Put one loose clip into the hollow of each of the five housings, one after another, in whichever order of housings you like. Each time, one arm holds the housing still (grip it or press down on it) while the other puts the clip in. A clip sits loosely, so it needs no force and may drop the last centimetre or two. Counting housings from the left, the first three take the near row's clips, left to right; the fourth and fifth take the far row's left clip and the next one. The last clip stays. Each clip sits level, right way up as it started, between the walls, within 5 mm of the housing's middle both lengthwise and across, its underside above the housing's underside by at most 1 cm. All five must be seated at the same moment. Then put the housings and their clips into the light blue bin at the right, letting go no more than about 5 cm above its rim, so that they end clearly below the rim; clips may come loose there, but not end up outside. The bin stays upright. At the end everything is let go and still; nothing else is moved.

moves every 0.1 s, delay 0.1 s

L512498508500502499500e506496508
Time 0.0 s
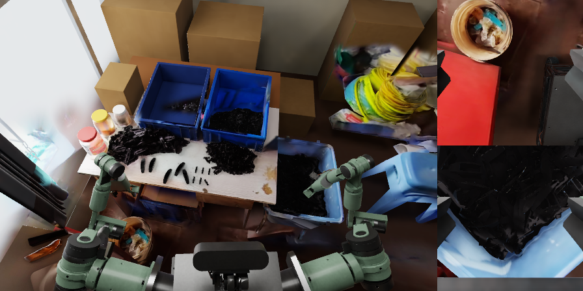C556 R614787385496596527572484567077e646772338 L390801376500600500600500503077e376775333

L541493526499508498500e523487526
L572481545499515498500e541472547
L592469552500519498500e553459556
L592462547501518500500e555451553
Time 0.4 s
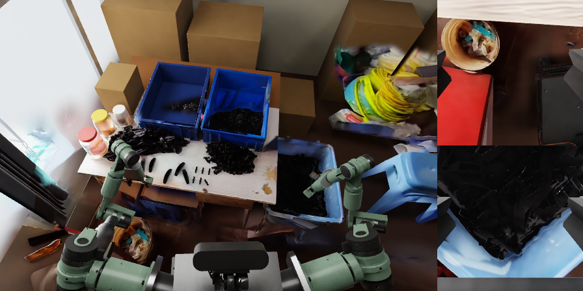C556 R614787385496596527572484567077e646772338 L411795390502600499599498487077e386767346

L576463535502514502500e547453540
L548475520502508501500e531469523
L519491507501503500500e513488507
L503500500
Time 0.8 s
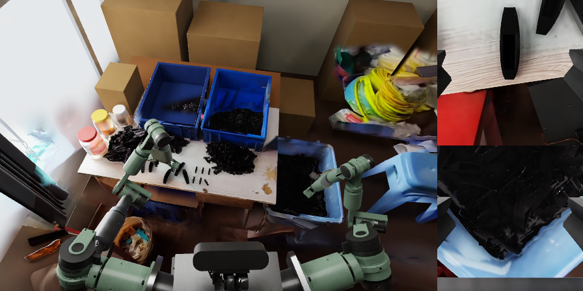C556 R614787385496596527572484567077e646772338 L438781404501600502595500469077e402751362

L501502498
L501503498
L500503499
L500503499
L501502499
hold
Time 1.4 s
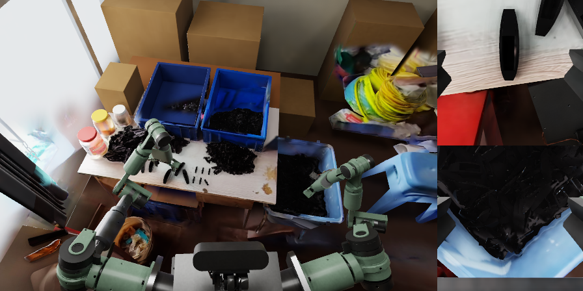C556 R614787385496596527572484567077e646772338 L438781404500600502595500469077e403750362

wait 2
L500504499500500500495
L500508498500500500495
L500510497500500500493
L500510498500500500493
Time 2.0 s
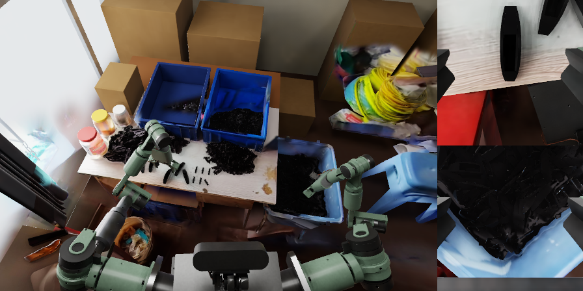C556 R614787385496596527572484567077e646772338 L437784404501600501595500470072e402752361

L500510498500500500493
L500510498500500500493e492503497
L500510497500500500493e491503498
L499510497500500500493
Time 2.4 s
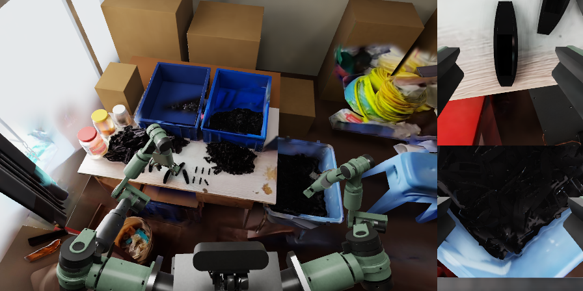C556 R614787385496596527572484567077e646772338 L438788403501600501595500469062e401754359

L499510498499500500493
L500510498499500500493
L500509499500500500493
L499509500500500500493
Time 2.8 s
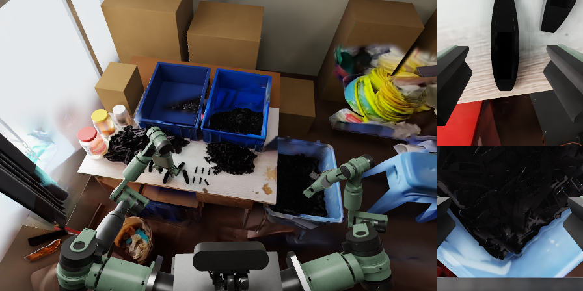C556 R614787385496596527572484567077e646772338 L438792402501600501595499469052e399756358

L499508500500500500493
L499508500500500500493
L499507500500500500493
L500505500500500500493
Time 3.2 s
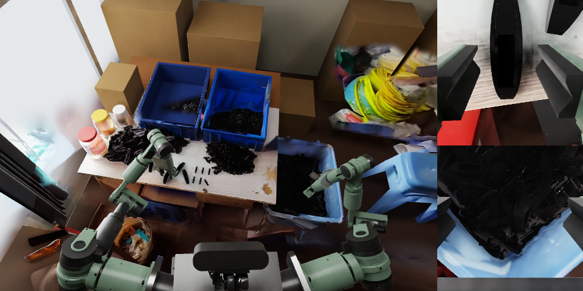C556 R614787385496596527572484567077e646772338 L438796402501600501595499469041e398758357

L500502500500500500493
L500500500500500500493
L500500500500500500493
L500500500500500500493
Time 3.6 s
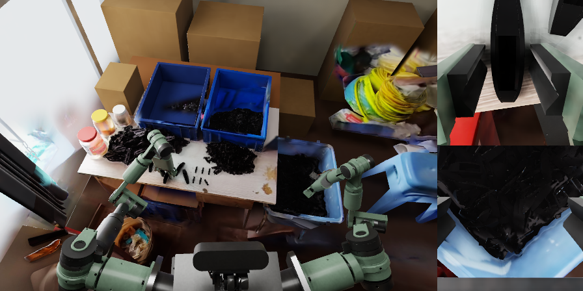C556 R614787385496596527572484567077e646772338 L437796402501600501595499469031e398758356

L500500500500500500493
L500500500500500500493
L500500500500500500493
L500500500500500500493
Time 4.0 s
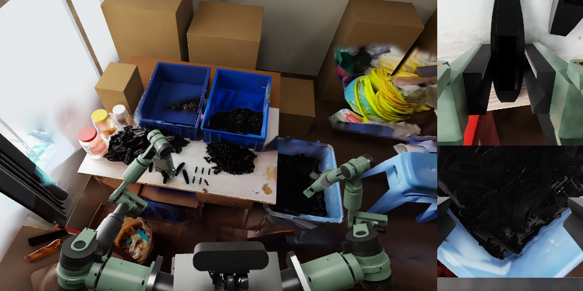C556 R614787385496596527572484567077e646772338 L437796402501600501595499469020e398758356

L500500500500500500493
L500500500500500500495
L500500500500500500495
L501495500500500500506
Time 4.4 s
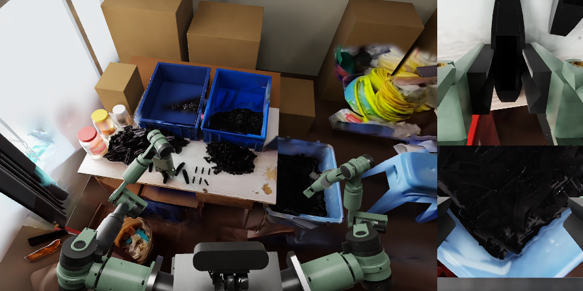C556 R614787385496596527572484567077e646772338 L437796402501600501595499469018e398758356

L501491500
L500489499
L501489500
L501489500
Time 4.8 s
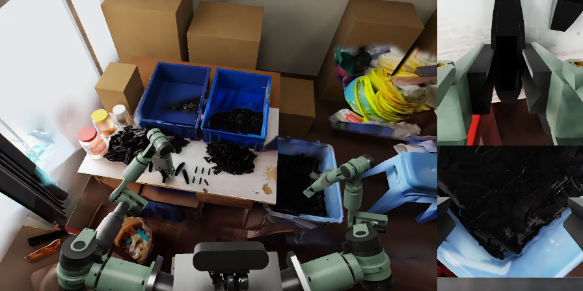C556 R614787385496596527572484567077e646772338 L437794402500600500595500469018e398757357

L501489500
L501489500
L501489500
L501493500
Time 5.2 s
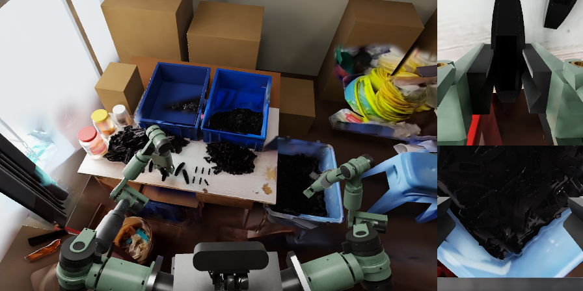C556 R614787385496596527572484567077e646772338 L437789402500600500595500469018e399755359

L500498500
hold
hold
L509500500e504498502
L533499499499502499500e514490506
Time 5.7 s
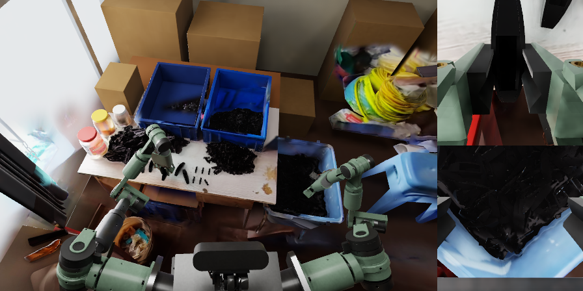C556 R614787385496596527572484567077e646772338 L438788402500600500595500470018e401753360

L562498496498503498500e528480511
L584498489498502499500e540471514
L597498481498501500500e549462513
L599499475497498500500e554456510
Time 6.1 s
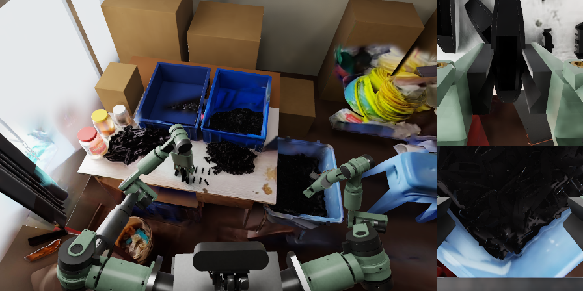C556 R614787385496596527572484567077e646772338 L467788399502600497595497468018e413744364

L593500471498494501500e557452505
L583501472500490502500e556451499
L572501478501486502500e554452493
L560500486503485502500e549457488
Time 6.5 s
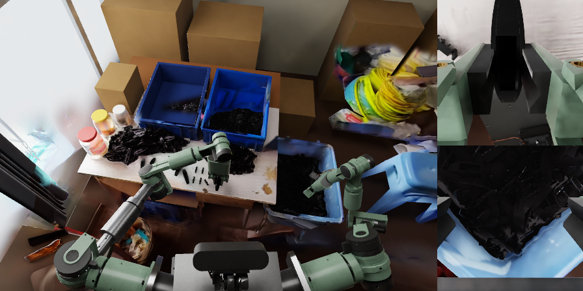C556 R614787385496596527572484567077e646772338 L505789388501600495598498481018e436725367

L547499494505486501500e540464487
L534498499504488499500e528474488
L520498501503493499500e516485492
L507498502502497500500e507493497
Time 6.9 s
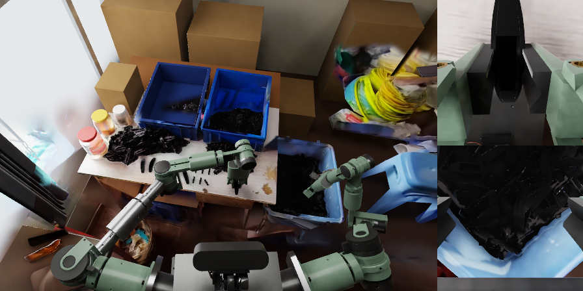C556 R614787385496596527572484567077e646772338 L524789385500600499600500501018e452711362

hold
hold
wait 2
L500505500
L500511500
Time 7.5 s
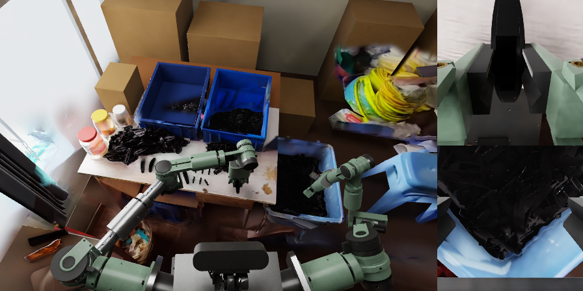C556 R614787385496596527572484567077e646772338 L525789386500600501600500502018e453710362

L500512500
L500512499
L500512500e500498500
L500511500e500495500
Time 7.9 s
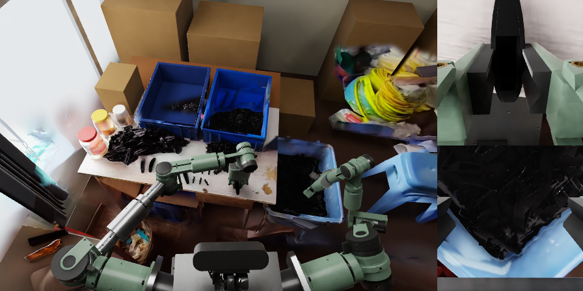C556 R614787385496596527572484567077e646772338 L525794386500600501600500503018e453712362

L500507499
L500504500
L500504500
L500502501500500500514
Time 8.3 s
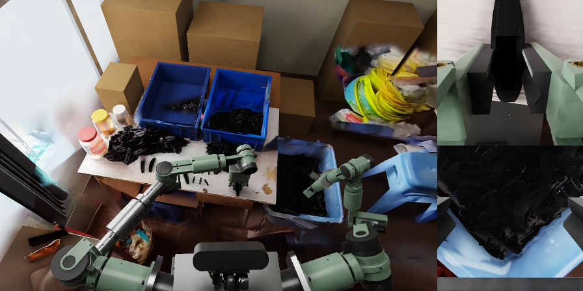C556 R614787385496596527572484567077e646772338 L525796386500600501600500503018e453711362

L500501501500500500514
L500501500500500500510
hold
hold
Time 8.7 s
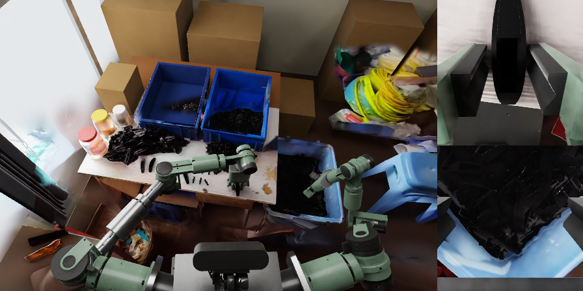C556 R614787385496596527572484567077e646772338 L525797386501600501600499503030e453711362

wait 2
L500494500
L500488500
L500486500e500483502
L500486500e500481502
L499486501500500500495
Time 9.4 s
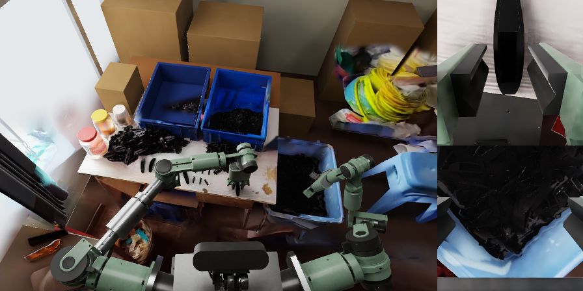C556 R614787385496596527572484567077e646772338 L525793386500600500600500503030e453708362

L500486500500500500495
L500492501500500500493
L500498500
hold
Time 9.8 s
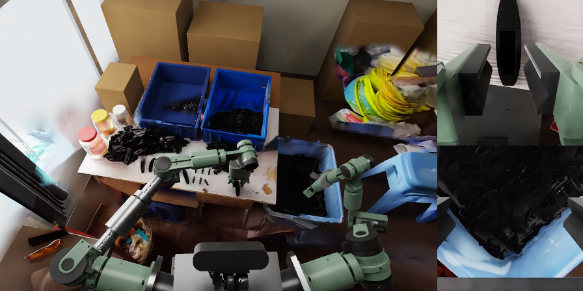C556 R614787385496596527572484567077e646772338 L525789386500600501600500503024e452704363

hold
hold
L495500501500498500500e496501503
L482502504499493501500e483505510
L466503509498486501500e468510517
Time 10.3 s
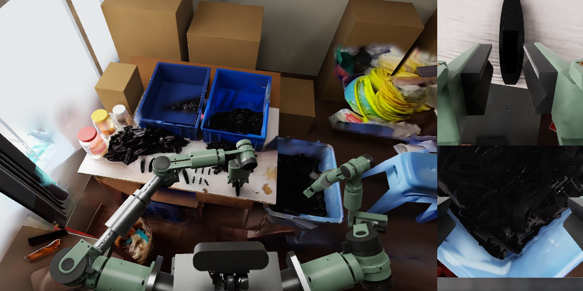C556 R614787385496596527572484567077e646772338 L523788386500600500600500506023e449705364

L454504512499481500500e453514522
L446504513500479500500e444517522
L443502513500479500500e443517517
L447501512501481500500e447515513
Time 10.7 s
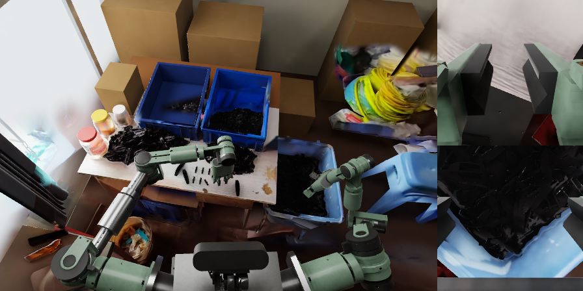C556 R614787385496596527572484567077e646772338 L503790390500600499594500534023e431710371

L457501509501484500500e457512507
L472501506501490500500e473508504
L489500503501497500500e489503501
L498500501
